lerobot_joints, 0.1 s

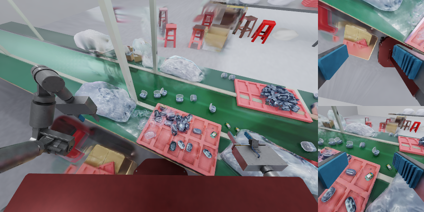R joints 46 -94 81 123 -35 -13 -154, 263 -389 262, 93 0 -37, 0 -100 2, 74. L joints -121 -77 111 -115 -33 138 -38, 343 388 266, -2 0 -100, 1 -100 0, 74. Torso joints 222. Base. Camera 59 1 787, 58 1 -81, 1 -100 -1
{"right_j1.pos": 46.1, "right_j2.pos": -94.0, "right_j3.pos": 80.6, "right_j4.pos": 123.0, "right_j5.pos": -34.7, "right_j6.pos": -13.1, "right_j7.pos": -154.4, "right_grip.pos": 100, "left_j1.pos": -121.3, "left_j2.pos": -77.3, "left_j3.pos": 110.7, "left_j4.pos": -115.0, "left_j5.pos": -33.2, "left_j6.pos": 138.1, "left_j7.pos": -38.2, "left_grip.pos": 100, "t1.pos": 222.0, "forward.pos": 0.0, "left.pos": 0.0, "turn_left.pos": 0.0}

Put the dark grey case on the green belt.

{"right_j1.pos": 46.1, "right_j2.pos": -94.0, "right_j3.pos": 80.6, "right_j4.pos": 123.0, "right_j5.pos": -34.7, "right_j6.pos": -13.1, "right_j7.pos": -154.4, "right_grip.pos": 100, "left_j1.pos": -121.3, "left_j2.pos": -77.3, "left_j3.pos": 110.7, "left_j4.pos": -115.0, "left_j5.pos": -33.2, "left_j6.pos": 138.1, "left_j7.pos": -38.2, "left_grip.pos": 100, "t1.pos": 222.0, "forward.pos": 8.2, "left.pos": -3.7, "turn_left.pos": 1.1}
